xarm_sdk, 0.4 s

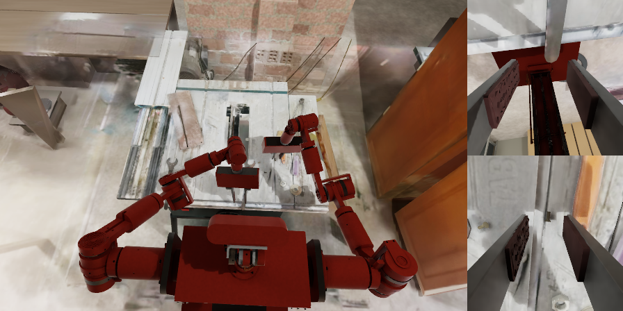R 519 -156 45, 12 5 -99, 9 -100 -4, 30. L 301 6 55, -35 -10 -93, -7 -99 13, 42. Camera -89 27 1156, 48 1 -88, 4 -100 1
right.set_servo_cartesian([519.5, -155.6, 44.5, -177.9, -7.0, 4.8])
right.set_gripper_position(267)
left.set_servo_cartesian([300.8, 5.6, 54.8, 172.1, 19.7, -6.5])
left.set_gripper_position(376)

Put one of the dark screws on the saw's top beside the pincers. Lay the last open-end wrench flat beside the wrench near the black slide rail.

right.set_servo_cartesian([519.6, -155.2, 44.5, -177.9, -7.0, 4.8])
right.set_gripper_position(263)
left.set_servo_cartesian([296.1, -12.8, 55.9, 172.2, 20.0, -6.0])
left.set_gripper_position(379)
